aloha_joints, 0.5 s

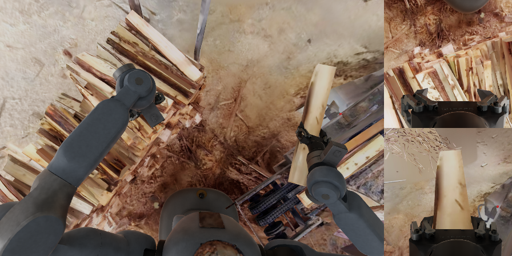R joints -121 4 108 137 141 -27 77, 440 -377 1100, 73 -23 -65, -31 -95 0, 71. L joints 81 64 -56 -96 -40 -22 70, 470 230 1131, 14 10 -98, -59 80 0, 94. Camera 220 59 1937, 23 1 -97, 4 -100 0
[1.410, 1.126, -0.984, -1.673, -0.695, -0.378, 1.224, 0.91, -2.103, 0.065, 1.893, 2.399, 2.463, -0.473, 1.350, 0.68]

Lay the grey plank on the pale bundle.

[1.385, 1.141, -0.927, -1.676, -0.703, -0.416, 1.195, 0.92, -2.098, 0.167, 1.913, 2.342, 2.455, -0.489, 1.424, 0.29]
